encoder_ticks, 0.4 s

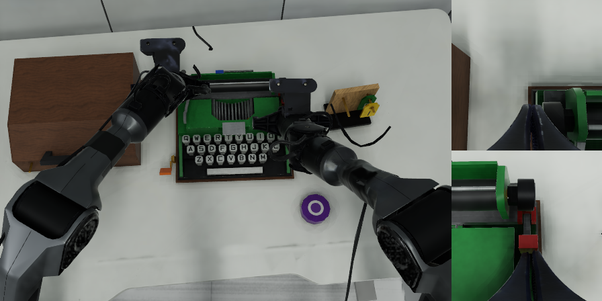R joints 29 111 -61 -68 20 89, 439 -164 77, 64 -2 -77, -3 -100 -1, 0. L joints -31 133 -109 22 46 -43, 504 54 88, 51 -1 -86, -3 -100 -1, 0. Camera 23 -17 946, 37 -2 -93, -7 -100 0
2375,3314,1352,1271,2274,3065,0,1693,3560,813,2300,2569,1557,0

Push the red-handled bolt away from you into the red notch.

2371,3264,1387,1326,2268,3007,0,1705,3529,820,2284,2588,1586,0
